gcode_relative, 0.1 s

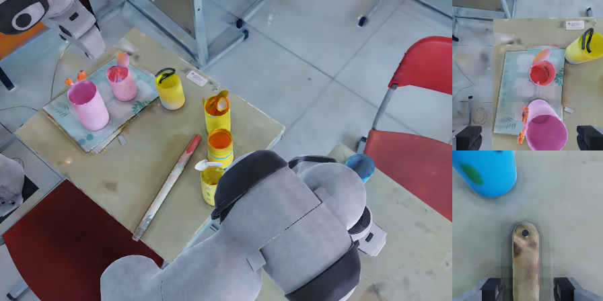R 482 -455 31, 28 1 -96, 5 -100 1, 41. L 356 293 264, 5 0 -100, 3 -100 0, 78. Camera 35 -452 1149, 34 29 -90, 64 -76 0

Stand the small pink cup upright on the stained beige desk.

T1 G91 G1 X7.1 Y-13.0 Z25.6 A0.0 B0.0 C0.0 S40.8
T2 G91 G1 X10.7 Y-6.3 Z-18.8 A0.0 B-1.4 C0.8 S78.0
